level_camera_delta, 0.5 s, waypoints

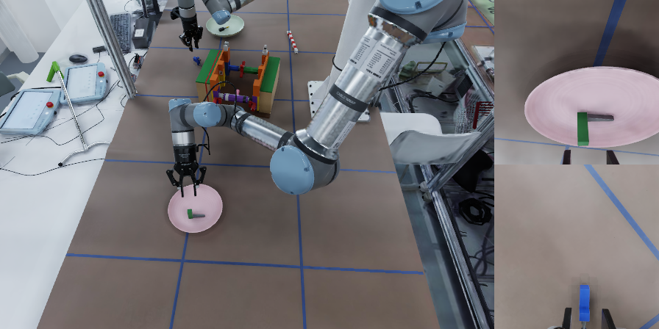R -279 931 1402, -1 100 0, 69 0 72, 34. L -208 935 540, 6 71 -70, 99 5 13, 40. Camera 1026, 0 82 58, 100 0 0

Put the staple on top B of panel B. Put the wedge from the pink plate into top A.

R499565500500499499499 L501547451499501499501
